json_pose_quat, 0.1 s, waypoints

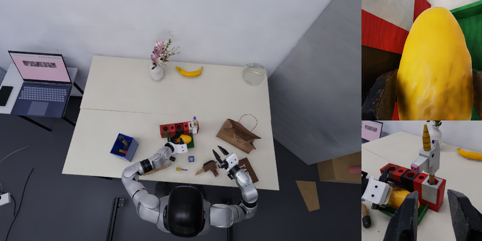R 271 -131 238, 76 63 -18, 64 -77 0, 26. L 354 34 49, 64 -47 -61, -75 -24 -61, 59. Camera 66 27 1124, 35 2 -93, 8 -100 1
{"right": {"position": [0.271, -0.131, 0.238], "rotation": [0.218, -0.724, -0.259, -0.601], "gripper": 0.026}, "left": {"position": [0.354, 0.034, 0.049], "rotation": [0.053, -0.652, 0.614, -0.441], "gripper": 0.059}}

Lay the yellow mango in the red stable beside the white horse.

{"right": {"rotation": [0.220, -0.723, -0.260, -0.600]}, "left": {"position": [0.353, 0.034, 0.049], "rotation": [0.051, -0.651, 0.616, -0.440], "gripper": 0.069}}
